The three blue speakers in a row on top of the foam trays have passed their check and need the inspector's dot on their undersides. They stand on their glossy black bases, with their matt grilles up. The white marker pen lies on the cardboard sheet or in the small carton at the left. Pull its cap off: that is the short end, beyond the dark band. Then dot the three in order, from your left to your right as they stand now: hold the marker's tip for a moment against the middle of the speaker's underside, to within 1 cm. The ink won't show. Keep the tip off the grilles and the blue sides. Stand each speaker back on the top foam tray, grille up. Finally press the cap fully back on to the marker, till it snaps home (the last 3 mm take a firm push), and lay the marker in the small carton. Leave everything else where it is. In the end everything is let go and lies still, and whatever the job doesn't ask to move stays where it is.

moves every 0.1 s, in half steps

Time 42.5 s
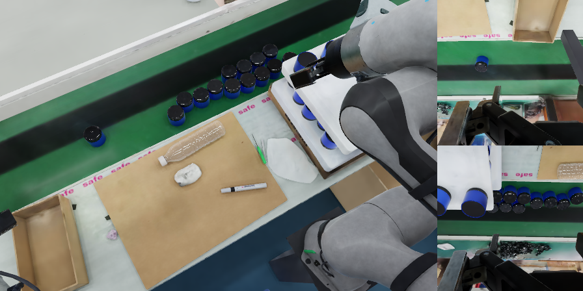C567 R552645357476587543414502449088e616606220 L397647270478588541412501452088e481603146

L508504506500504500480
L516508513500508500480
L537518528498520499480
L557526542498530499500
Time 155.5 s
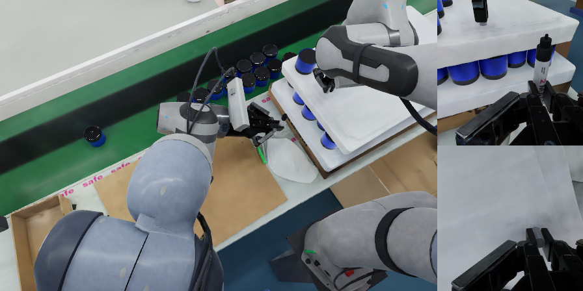C567 R582692376500600500401500485014e591578267 L548701350593535512513499401013e478603251

R501500498500498500486
R499500497500498500486
R499500497500498500486
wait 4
R502488496
R501478498
R502450496
R500422496
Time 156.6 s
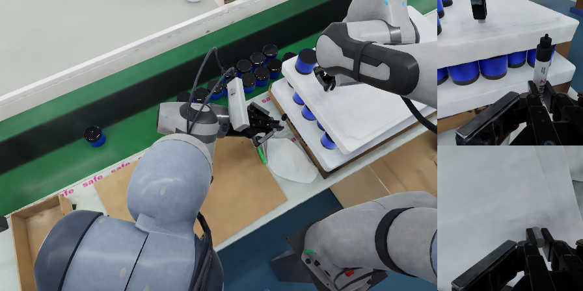C567 R582690377501600500401501484014e591578266 L548701350593535512513499401013e478603251

R491392487
R480372477
R456380458
R438396441
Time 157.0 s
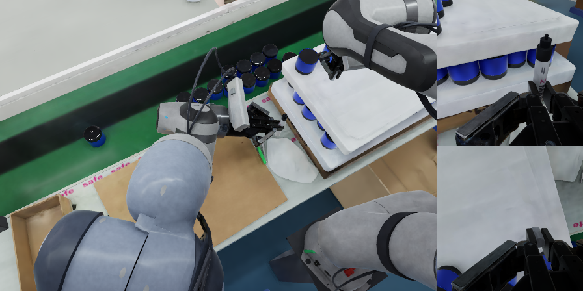C567 R580675375501600499402501482014e593579261 L548701350593535512513499401013e478603251

R422430429
R414458423501506503490
R414478423500506504490
R415494421500506504490
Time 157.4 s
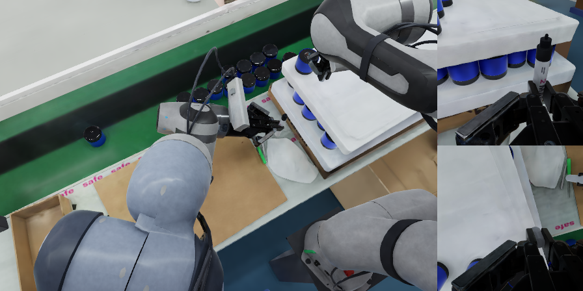C567 R568667368502600499402502481014e594580253 L548701350593535512513499401013e478603251

R416500419502506505490
R421502422502508505490
R430506426502508505490
R441506432502508505490
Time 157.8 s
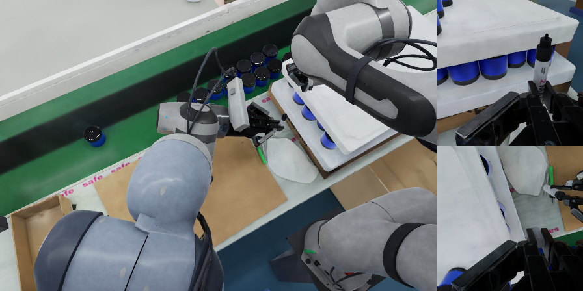C567 R557668360502600499402502481014e595582249 L548701350593535512513499401013e478603251

R452508440500506504490
R460508446500506504490
R473504457502508505490
R477506461502508505490
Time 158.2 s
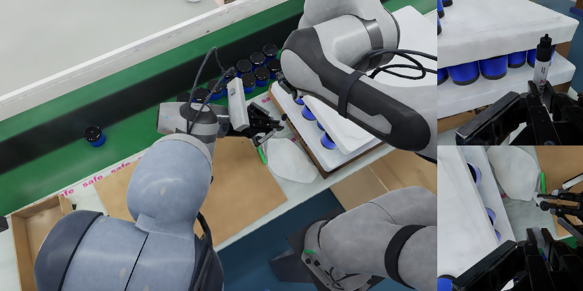C567 R552669356503600499402502481014e596582247 L548701350593535512513499401013e478603251

R480506465502508505490
R477508466502508505490
R476508468502508505490
R476508468502508505490
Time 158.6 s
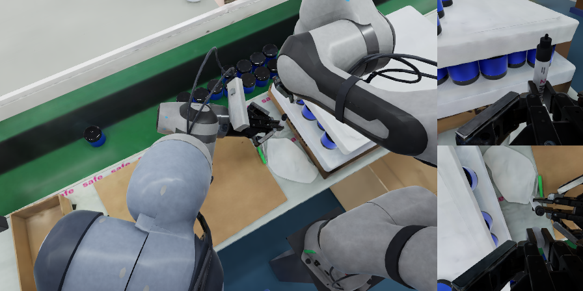C567 R551671354503600498402502481014e596583246 L548701350593535512513499401013e478603251

R477508470504506506490
R479508471504506506490
R481506475504508506490
R484502478505508507490
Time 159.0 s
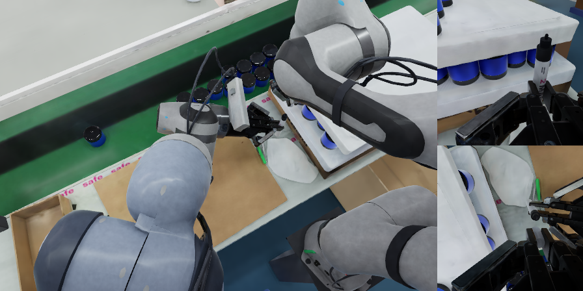C567 R549672352503600497402502481014e596583246 L548701350593535512513499401013e478603251

R488500480505508507490
R488500483505508507490
R488500483506508505490
R488500483506508505490
R488500483506508505490
R488500483504506506490
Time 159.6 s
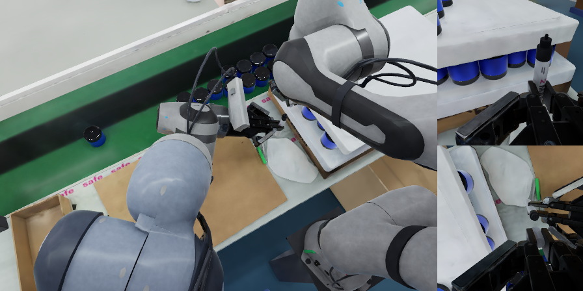C567 R549672352503600498402502481014e596583246 L548701350593535512513499401013e478603251

R491500482504506506490
R491500482504506506490
R491500482504506506490
R491500482504506506490
R491500482504506506490
R492500485504506505490
R496500489505506503490
